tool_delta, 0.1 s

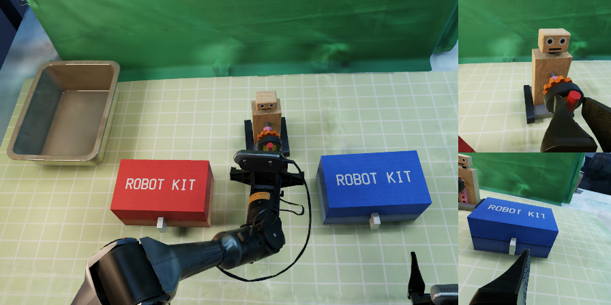R 314 698 169, 6 25 97, 98 -21 -1, 100. L 24 718 403, 12 30 95, 99 0 -13, 27. Camera 851, -7 87 49, 100 8 0

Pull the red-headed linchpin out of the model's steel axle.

L500502509499500501499
